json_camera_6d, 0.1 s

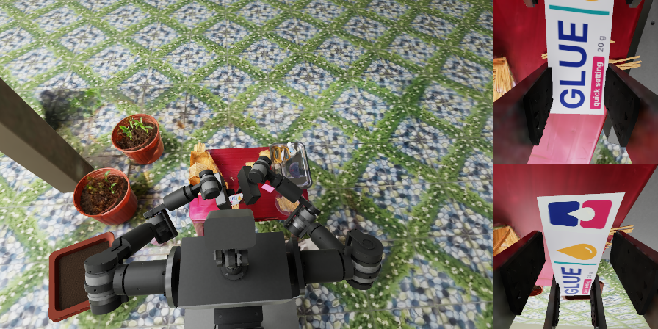R -31 159 1259, -34 56 76, 28 83 -48, 48. L -91 175 1256, 21 45 87, 26 83 -49, 32. Camera 1266, 0 -51 -86
{"right": {"position": [-0.031, 0.159, 1.259], "rotation": [0.900, -0.047, 0.434, 0.276, 0.830, -0.484], "gripper": 0.048}, "left": {"position": [-0.091, 0.175, 1.256], "rotation": [0.941, -0.333, -0.061, 0.262, 0.831, -0.491], "gripper": 0.032}}

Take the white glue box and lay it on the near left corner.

{"right": {"position": [-0.011, 0.150, 1.250], "rotation": [0.901, -0.044, 0.432, 0.274, 0.830, -0.486], "gripper": 0.047}, "left": {"position": [-0.100, 0.178, 1.254], "rotation": [0.927, -0.372, -0.039, 0.308, 0.819, -0.484], "gripper": 0.030}}
